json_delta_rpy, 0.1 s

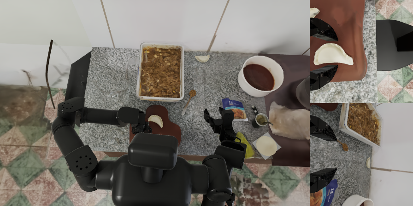R 379 -312 189, 82 14 -56, 16 -99 -2, 68. L 272 75 28, 0 1 -100, 2 100 1, 61. Camera -40 -5 1356, 36 1 -93, 4 -100 1

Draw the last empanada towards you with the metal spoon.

{"right": {"position": {"x": -0.4, "y": 9.6, "z": -3.8}, "rotation": {"roll": 1.0, "pitch": 0.0, "yaw": -0.2}, "grip": 0.64}, "left": {"position": {"x": 1.1, "y": 0.0, "z": 0.5}, "grip": 0.59}}
